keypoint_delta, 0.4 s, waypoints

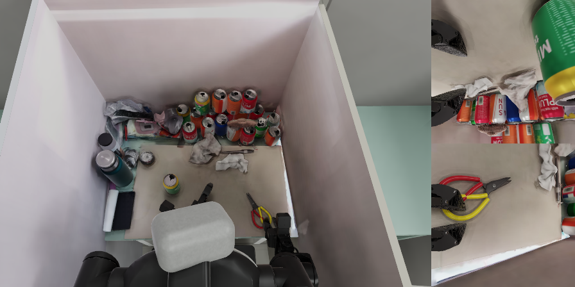R 250 1278 208, -2 79 62, 100 1 2, 20. L -12 1246 333, 36 47 80, 30 -88 38, 56. Camera 1292, 1 92 40, 100 -1 0

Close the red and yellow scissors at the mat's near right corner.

R418397530495500501504500501 L500500500501496502499504498
